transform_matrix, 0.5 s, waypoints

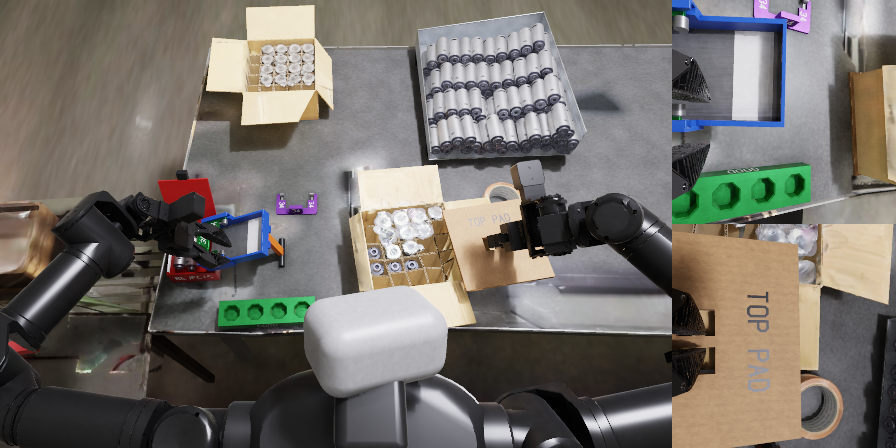R 418 -306 189, 34 7 -94, 17 -98 -1, 10. L 412 295 138, 4 -57 -82, -100 -6 0, 33. Camera -38 29 1153, 46 2 -89, 1 -100 -1
right matrix: 0.924 0.173 0.342 0.418 0.160 -0.985 0.068 -0.306 0.348 -0.008 -0.937 0.189; gripper: 0.010
left matrix: 0.046 -0.998 0.039 0.412 -0.817 -0.060 -0.573 0.295 0.575 -0.005 -0.818 0.138; gripper: 0.033

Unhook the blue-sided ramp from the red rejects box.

right matrix: 0.930 0.145 0.337 0.432 0.134 -0.989 0.056 -0.147 0.341 -0.006 -0.940 0.177; gripper: 0.000
left matrix: 0.046 -0.998 0.039 0.413 -0.817 -0.060 -0.573 0.295 0.575 -0.005 -0.818 0.138; gripper: 0.032
